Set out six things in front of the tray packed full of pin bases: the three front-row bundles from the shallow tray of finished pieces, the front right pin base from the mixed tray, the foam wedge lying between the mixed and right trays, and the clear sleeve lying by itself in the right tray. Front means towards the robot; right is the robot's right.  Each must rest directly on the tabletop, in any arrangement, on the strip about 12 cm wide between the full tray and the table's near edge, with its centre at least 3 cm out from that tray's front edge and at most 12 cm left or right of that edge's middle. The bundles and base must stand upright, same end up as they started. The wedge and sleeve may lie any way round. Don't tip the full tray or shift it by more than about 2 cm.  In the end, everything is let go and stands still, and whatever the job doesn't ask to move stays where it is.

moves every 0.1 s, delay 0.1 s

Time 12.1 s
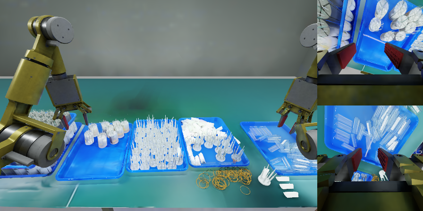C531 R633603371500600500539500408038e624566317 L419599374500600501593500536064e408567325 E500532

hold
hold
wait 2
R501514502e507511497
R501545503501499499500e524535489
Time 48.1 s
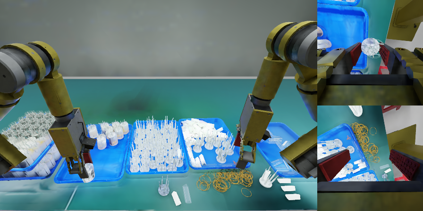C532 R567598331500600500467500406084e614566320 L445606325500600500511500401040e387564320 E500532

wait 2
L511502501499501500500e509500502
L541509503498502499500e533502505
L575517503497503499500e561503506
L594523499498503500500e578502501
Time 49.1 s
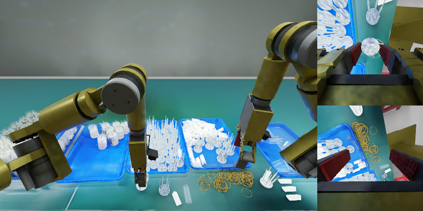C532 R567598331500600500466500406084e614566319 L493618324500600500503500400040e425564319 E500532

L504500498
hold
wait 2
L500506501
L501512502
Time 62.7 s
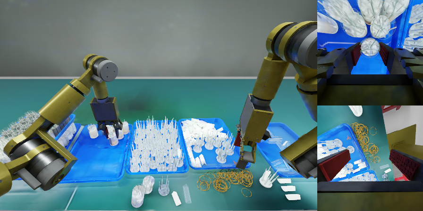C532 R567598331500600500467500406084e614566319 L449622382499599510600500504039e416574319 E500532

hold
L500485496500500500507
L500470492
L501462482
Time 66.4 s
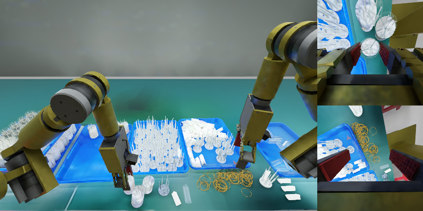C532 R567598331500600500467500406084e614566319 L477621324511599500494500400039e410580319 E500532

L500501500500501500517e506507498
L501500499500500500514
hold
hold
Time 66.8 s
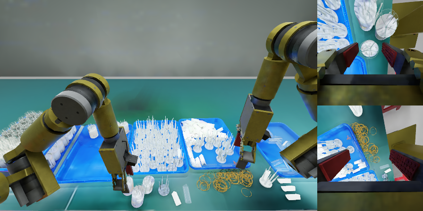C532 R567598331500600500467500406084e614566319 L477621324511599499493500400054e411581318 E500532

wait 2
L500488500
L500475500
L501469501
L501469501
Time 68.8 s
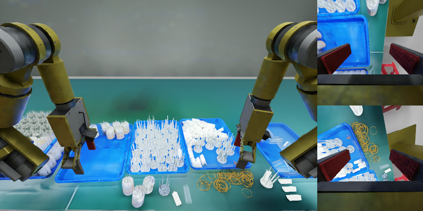C532 R567598331500600500467500406084e614566319 L447598327500600500498500400082e401568321 E500532

hold
hold
hold
hold
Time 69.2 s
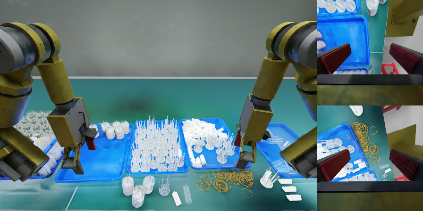C532 R567598331500600500467500406084e614566319 L447598327500600500498500400082e401568321 E500532

hold
hold
hold
hold
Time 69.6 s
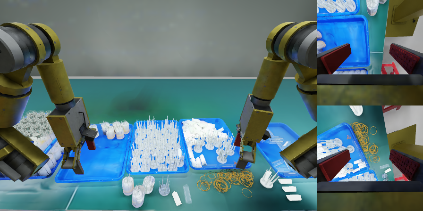C532 R567598331500600500467500406084e614566319 L447598327500600500498500400082e401568321 E500532

hold
hold
hold
hold
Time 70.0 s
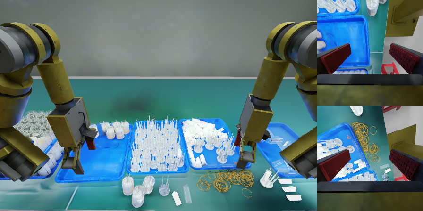C532 R567598331500600500467500406084e614566319 L447598327500600500498500400082e401568321 E500532

done
